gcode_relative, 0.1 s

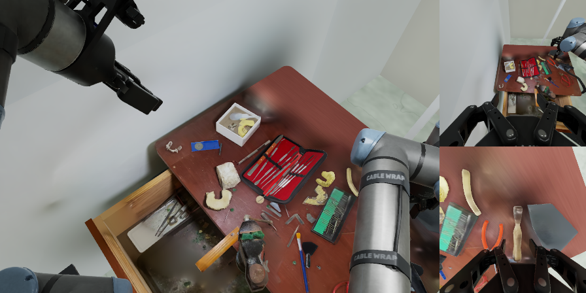R 782 -65 30, -14 -16 -98, 76 -65 0, 59. L 372 368 437, 48 2 -88, 2 -100 -1, 88. Camera 222 0 851, 35 41 -84, 76 -66 0

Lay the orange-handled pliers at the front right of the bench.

T1 G91 G1 X0.2 Y0.2 Z0.4 A0.0 B0.0 C0.0 S62.9
